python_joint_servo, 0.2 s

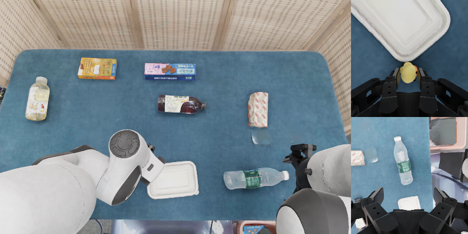R joints 0 -41 0 -153 1 112 44, 334 -247 326, 2 0 -100, -100 -1 -2, 85. L joints -11 9 -5 -159 3 168 55, 364 138 35, 0 0 -100, -87 49 0, 31. Camera 258 16 882, 34 3 -94, 13 -99 1
right.servo_j([-0.004, -0.723, 0.009, -2.664, 0.013, 1.963, 0.773])
right.gripper.move(0.085)
left.servo_j([-0.191, 0.157, -0.085, -2.773, 0.057, 2.928, 0.968])
left.gripper.move(0.031)

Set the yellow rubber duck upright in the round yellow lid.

left.gripper.move(0.000)
